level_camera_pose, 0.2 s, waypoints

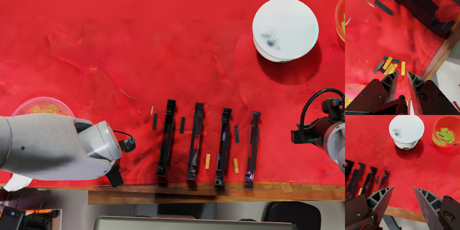R 303 923 151, -4 94 34, 99 0 11, 43. L -155 1055 82, -1 100 0, 45 0 -89, 18. Camera 1086, 0 98 19, 100 0 0
R576731288496594534599500511043 L461764270499600500545500411018

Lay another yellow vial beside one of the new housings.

R576731288497594533599499511044 L462764270500600500545500411018
